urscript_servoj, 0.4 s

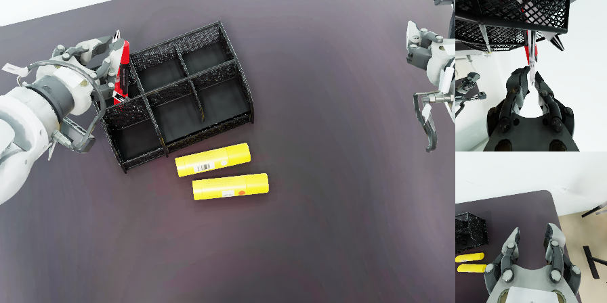R joints -75 -78 100 -113 -80 4 64, 522 -358 213, 82 -12 -56, -15 -99 -1, 51. L joints -9 -78 62 -59 159 12 -31, 629 55 163, 60 -69 -40, 77 63 8, 8. Camera 221 0 914, 28 -8 -96, -26 -97 0
servoj([-1.3171, -1.3672, 1.7461, -1.9694, -1.4027, 0.0618, 1.1101]) # right
rq_move(147) # right
servoj([-0.1543, -1.3537, 1.0810, -1.0273, 2.7696, 0.2177, -0.5484]) # left
rq_move(238) # left

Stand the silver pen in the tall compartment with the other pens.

rq_move(148) # right
servoj([-0.1119, -1.3850, 1.1279, -0.9691, 2.7484, 0.2400, -0.5803]) # left
rq_move(255) # left
